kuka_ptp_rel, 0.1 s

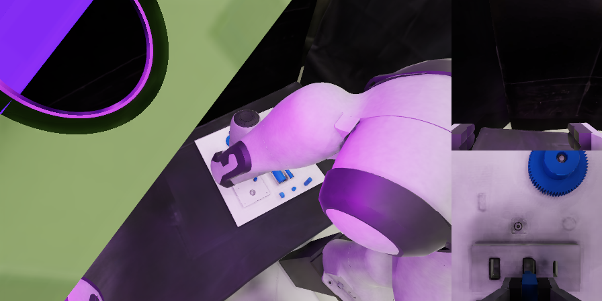R joints 38 26 -22 -140 32 161 39, 457 -167 46, -1 0 -100, -13 -99 0, 12. L joints 1 -39 0 -158 2 177 45, 463 259 495, 85 2 -53, 1 -100 -2, 78. Camera 197 71 813, 39 -26 -89, -55 -83 0

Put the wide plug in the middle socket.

R: PTP_REL {A1 -0.13, A2 -0.10, A3 0.12, A4 -0.09, A5 -0.15, A6 0.09, A7 0.10}
R: GRIP(0.0)
